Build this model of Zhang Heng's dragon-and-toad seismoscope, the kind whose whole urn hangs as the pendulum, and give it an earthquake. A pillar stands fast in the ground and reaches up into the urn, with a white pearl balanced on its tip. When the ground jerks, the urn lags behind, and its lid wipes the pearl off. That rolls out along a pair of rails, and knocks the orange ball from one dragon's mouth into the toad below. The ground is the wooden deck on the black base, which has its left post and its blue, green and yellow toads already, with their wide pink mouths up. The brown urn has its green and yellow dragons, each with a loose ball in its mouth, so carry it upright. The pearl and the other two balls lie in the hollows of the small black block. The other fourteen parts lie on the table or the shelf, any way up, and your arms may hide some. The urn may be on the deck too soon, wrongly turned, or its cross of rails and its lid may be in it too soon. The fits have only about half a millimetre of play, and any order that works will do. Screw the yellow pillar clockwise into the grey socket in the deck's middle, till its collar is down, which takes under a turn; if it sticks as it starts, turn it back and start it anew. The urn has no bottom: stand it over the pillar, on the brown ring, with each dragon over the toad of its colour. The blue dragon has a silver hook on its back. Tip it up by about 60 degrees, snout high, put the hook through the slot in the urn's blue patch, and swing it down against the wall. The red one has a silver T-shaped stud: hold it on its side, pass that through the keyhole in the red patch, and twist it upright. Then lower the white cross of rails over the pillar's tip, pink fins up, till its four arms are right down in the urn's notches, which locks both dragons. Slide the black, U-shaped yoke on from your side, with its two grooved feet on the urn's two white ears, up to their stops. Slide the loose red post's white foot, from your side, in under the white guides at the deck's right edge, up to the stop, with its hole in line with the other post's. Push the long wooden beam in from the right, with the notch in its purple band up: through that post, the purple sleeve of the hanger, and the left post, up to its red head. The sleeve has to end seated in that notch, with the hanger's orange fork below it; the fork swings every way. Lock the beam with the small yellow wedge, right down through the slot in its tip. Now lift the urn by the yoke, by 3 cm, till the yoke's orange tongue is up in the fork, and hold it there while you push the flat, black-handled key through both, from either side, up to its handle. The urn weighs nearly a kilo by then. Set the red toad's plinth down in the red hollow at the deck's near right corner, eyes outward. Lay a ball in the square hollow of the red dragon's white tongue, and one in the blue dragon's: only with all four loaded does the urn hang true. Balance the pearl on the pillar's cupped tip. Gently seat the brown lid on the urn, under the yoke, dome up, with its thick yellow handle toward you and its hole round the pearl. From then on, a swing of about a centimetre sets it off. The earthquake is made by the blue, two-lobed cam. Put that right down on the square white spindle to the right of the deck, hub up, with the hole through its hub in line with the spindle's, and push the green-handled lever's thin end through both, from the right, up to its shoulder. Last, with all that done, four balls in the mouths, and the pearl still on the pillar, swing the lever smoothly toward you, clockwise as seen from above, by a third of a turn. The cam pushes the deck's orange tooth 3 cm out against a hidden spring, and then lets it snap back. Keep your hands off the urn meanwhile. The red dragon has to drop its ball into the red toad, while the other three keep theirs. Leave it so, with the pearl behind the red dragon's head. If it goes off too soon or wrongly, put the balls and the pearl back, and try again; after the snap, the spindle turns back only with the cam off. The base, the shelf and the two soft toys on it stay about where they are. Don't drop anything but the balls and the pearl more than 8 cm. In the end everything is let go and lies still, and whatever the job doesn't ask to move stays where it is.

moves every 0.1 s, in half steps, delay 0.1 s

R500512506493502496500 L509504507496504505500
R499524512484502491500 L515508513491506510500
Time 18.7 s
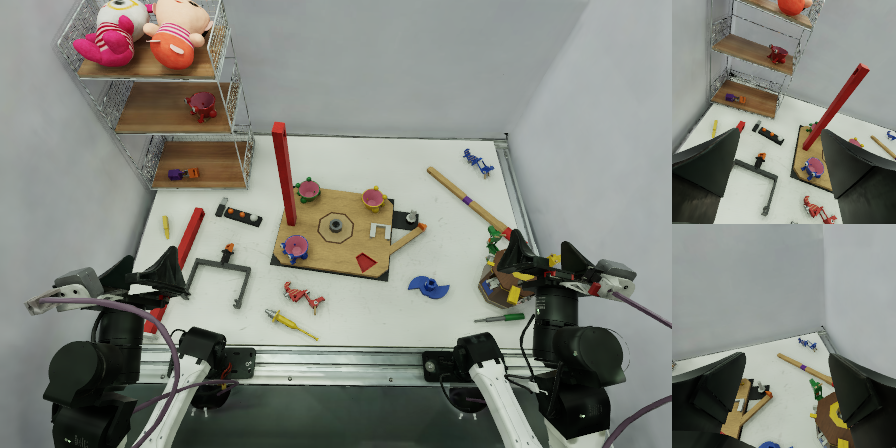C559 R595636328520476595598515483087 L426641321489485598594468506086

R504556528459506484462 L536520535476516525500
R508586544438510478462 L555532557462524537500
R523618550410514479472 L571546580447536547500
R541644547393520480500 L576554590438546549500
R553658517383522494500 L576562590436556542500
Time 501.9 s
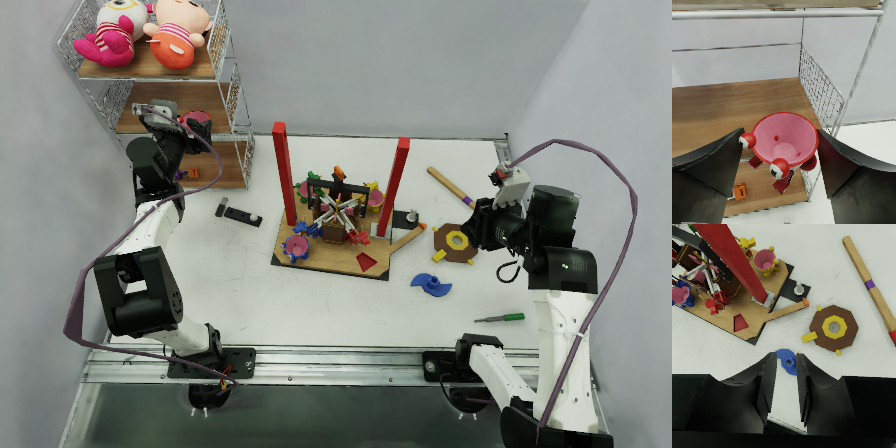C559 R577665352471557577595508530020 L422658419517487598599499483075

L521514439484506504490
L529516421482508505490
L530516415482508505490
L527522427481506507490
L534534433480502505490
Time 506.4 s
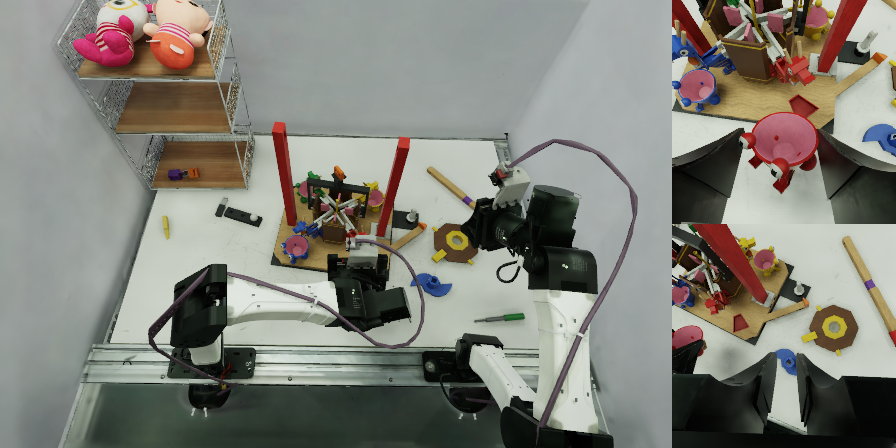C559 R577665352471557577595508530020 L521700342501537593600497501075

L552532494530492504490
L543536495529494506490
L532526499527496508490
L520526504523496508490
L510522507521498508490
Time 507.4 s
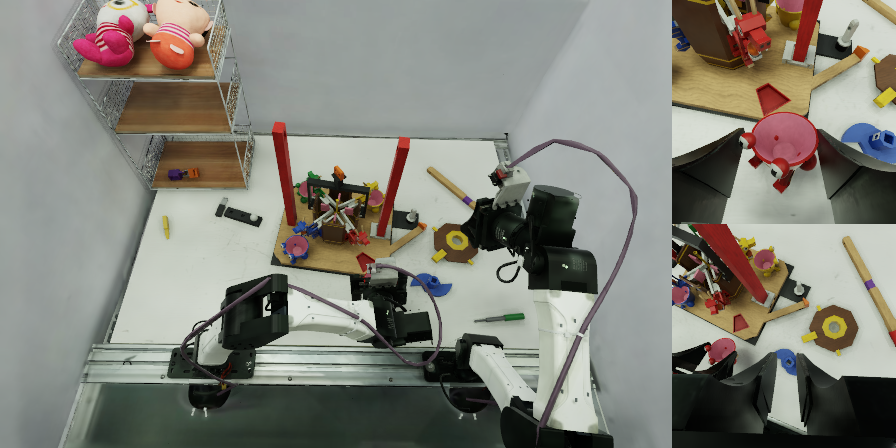C559 R577665352471557577595508530020 L532713341500530595599490503075

L483526508515498521490
L483526508517498521490
L481526509517498521490
L481522507517498521490
L481518507515500521490
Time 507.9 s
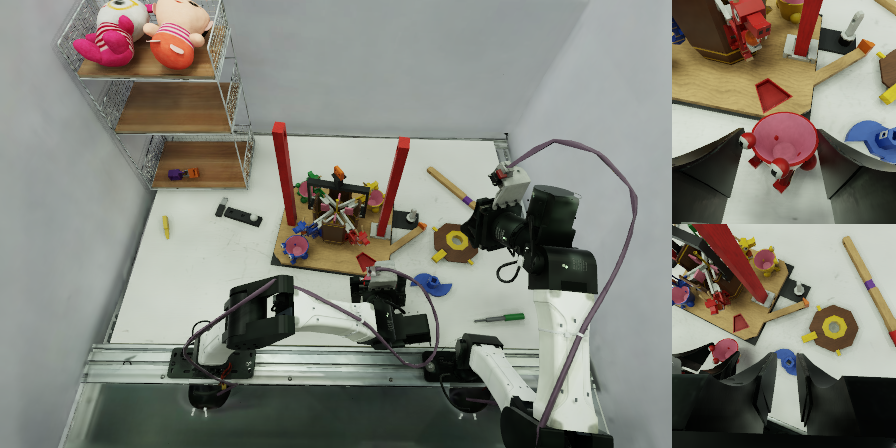C559 R577665352471557577595508530020 L532717341500530595600491503075

L484510506515500521490
L484508506515498521490
L484504506515498521490
L484502506515498521490
L488500507514498516490
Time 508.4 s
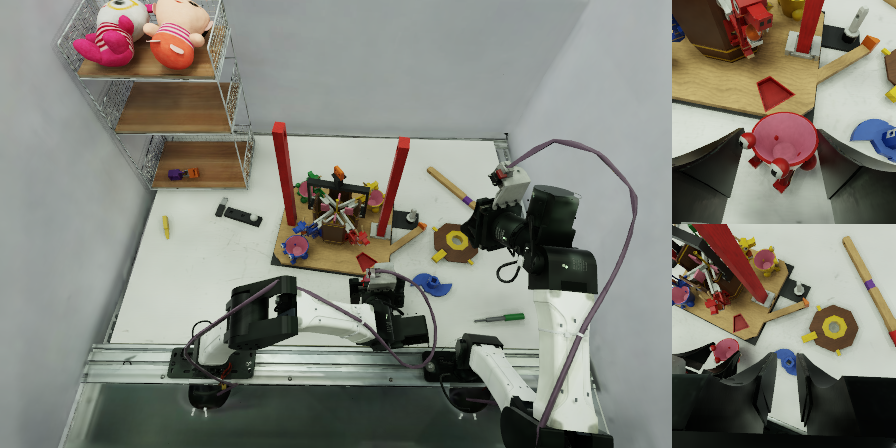C559 R577665352471557577595508530020 L531719341499528596600494503075

L490494506511498511490
L495488505509500507490
L499488504505500504490
L501492502
L504494501
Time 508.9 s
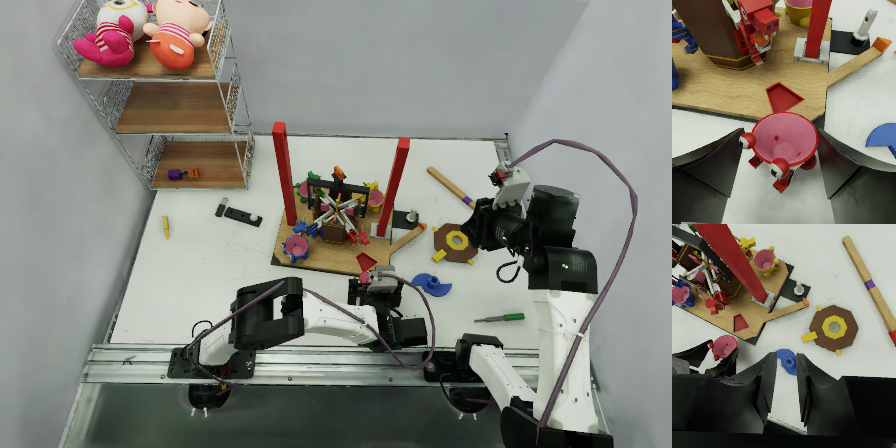C559 R577665352471557577595508530020 L529719342496523597600500504075

L504496499
L504498499
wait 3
L502502499
L502504499
L503510497
L505516495
L504522495
L504528495
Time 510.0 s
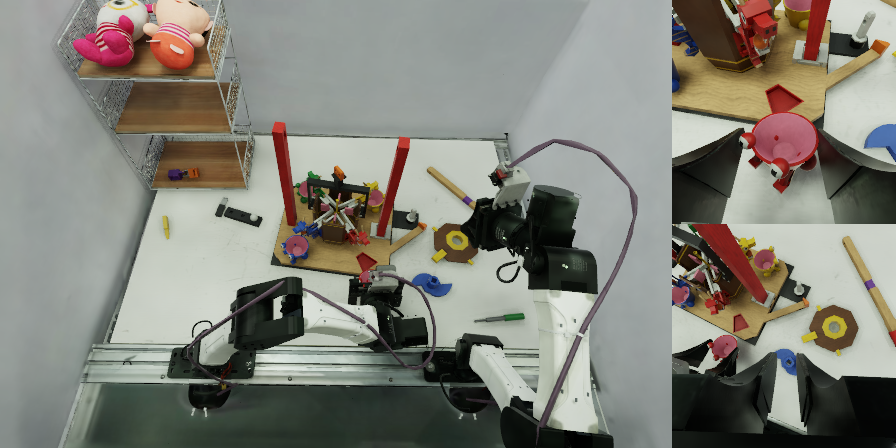C559 R577665352471557577595508530020 L530718343496523597600500504075

L504528495
L504528495
L502528494
L502524494
L502524494
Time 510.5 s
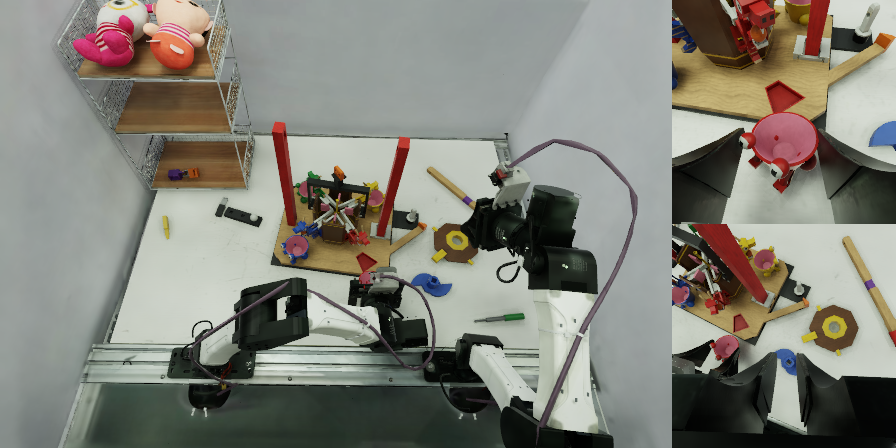C559 R577665352471557577595508530020 L530721343496523597600501504075

L500522494
L498522493
L497520495499502498514
L497520495501502498513
L495520495500502500512
